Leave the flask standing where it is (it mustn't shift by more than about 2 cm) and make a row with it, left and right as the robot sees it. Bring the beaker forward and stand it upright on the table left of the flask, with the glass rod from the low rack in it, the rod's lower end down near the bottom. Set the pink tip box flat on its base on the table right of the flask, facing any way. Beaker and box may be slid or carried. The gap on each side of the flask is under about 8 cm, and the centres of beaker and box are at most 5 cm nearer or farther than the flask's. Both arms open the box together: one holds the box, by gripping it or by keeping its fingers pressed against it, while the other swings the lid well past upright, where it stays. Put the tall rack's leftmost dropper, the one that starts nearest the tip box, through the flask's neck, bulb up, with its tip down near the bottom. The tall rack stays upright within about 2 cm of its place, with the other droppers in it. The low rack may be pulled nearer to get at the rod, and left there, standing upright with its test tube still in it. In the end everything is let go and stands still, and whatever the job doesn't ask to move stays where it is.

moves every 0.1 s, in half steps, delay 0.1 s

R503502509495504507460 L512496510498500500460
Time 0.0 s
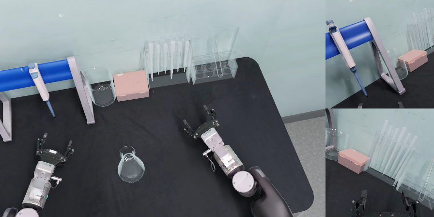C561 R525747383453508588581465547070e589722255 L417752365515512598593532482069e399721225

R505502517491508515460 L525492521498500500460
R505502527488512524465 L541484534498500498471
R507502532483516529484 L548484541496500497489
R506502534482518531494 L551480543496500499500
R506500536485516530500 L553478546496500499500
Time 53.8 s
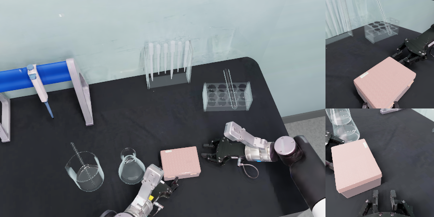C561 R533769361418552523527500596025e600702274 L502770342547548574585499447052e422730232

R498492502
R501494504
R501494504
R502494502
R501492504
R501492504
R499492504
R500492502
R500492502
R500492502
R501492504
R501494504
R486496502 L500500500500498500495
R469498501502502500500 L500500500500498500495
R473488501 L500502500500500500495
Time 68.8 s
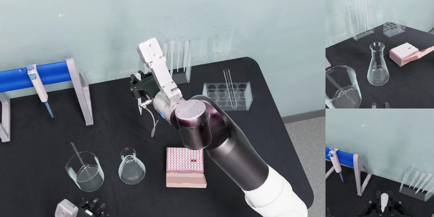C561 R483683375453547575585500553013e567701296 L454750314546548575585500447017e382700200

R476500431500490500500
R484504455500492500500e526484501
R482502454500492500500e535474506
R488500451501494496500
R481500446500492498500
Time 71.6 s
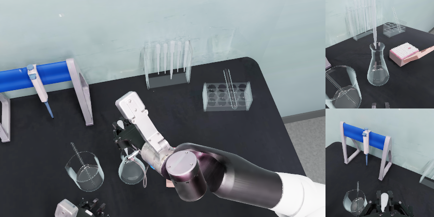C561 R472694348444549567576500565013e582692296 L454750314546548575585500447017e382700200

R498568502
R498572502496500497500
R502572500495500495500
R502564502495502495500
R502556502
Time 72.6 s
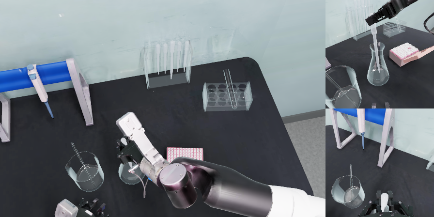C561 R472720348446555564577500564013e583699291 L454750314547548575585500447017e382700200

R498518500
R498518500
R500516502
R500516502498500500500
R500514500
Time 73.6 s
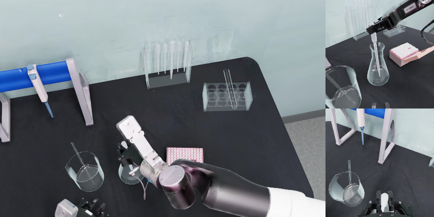C561 R471725348447556564577500564013e583701290 L454750314547548575585500447017e382700200

hold
hold
R500500502500500500524
R500500502500500500524
R500500500500500500516
hold
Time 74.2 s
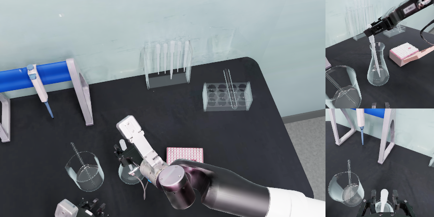C561 R471725349447556564577500564034e583701290 L454750314547548575585500447017e382700200

hold
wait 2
R513478484
R526458468
R530432469
R527418474
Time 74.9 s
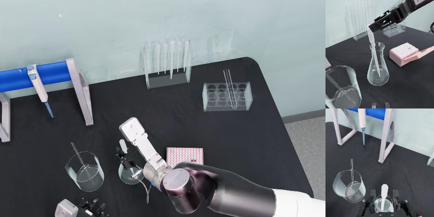C561 R474720344447556563577500564035e585699289 L454750314547548575585500447017e382700200

R517418485
R510432492
R507464497
R502484500
hold
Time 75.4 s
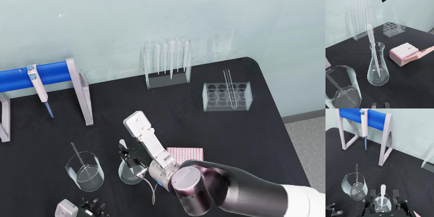C561 R477706341446555564577500564035e587695291 L454750314547548575585500447017e382700200

hold
hold
hold
hold
hold
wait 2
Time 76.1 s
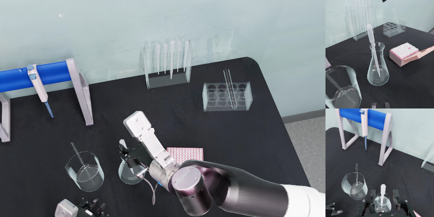C561 R478706341447556564577500564035e587695291 L454750314547548575585500447017e382700200

hold
hold
hold
hold
hold
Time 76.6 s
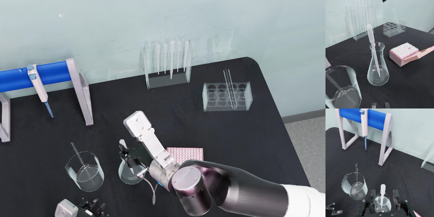C561 R478706341447556564577500564035e587695291 L454750314547548575585500447017e382700200

done
